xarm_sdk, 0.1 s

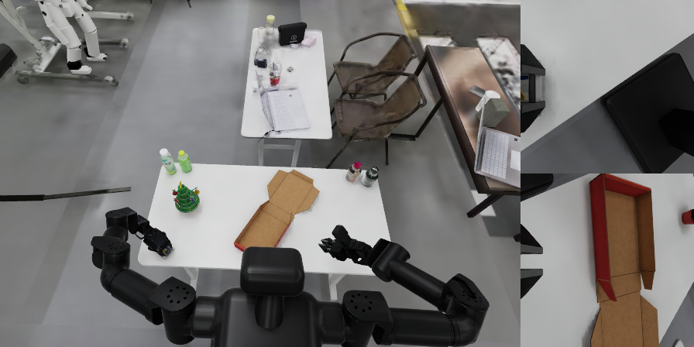R 343 -245 157, 41 58 -71, 82 -58 0, 15. L 327 452 43, -21 -33 -92, -84 55 0, 26. Camera -103 28 1376, 55 1 -84, 3 -100 1
right.set_servo_cartesian([342.6, -244.7, 156.8, 179.9, -44.8, 54.8])
right.set_gripper_position(120)
left.set_servo_cartesian([326.6, 451.9, 43.4, -179.7, -23.4, -123.3])
left.set_gripper_position(206)

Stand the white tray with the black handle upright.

right.set_servo_cartesian([342.4, -244.6, 156.9, 179.9, -44.9, 54.8])
right.set_gripper_position(126)
left.set_servo_cartesian([324.8, 452.6, 38.1, -179.8, -23.5, -123.3])
left.set_gripper_position(353)
